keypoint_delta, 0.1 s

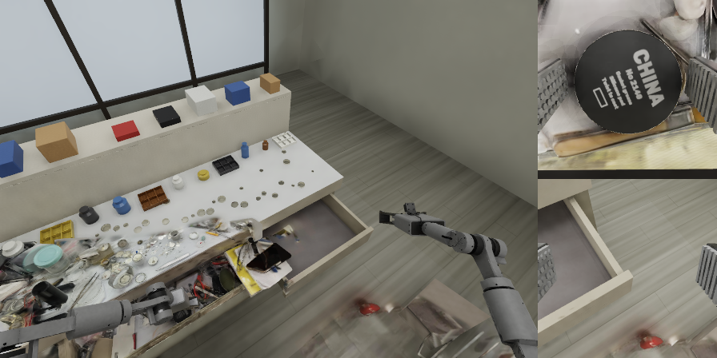R 442 729 537, 1 67 74, 100 -2 1, 81. L -313 1012 300, -6 99 13, 93 1 36, 72. Base. Camera 858, 0 72 69, 100 -1 0

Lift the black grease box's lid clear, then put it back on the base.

R500500500500500500500500500 L500500500495500499504500502 B500500500
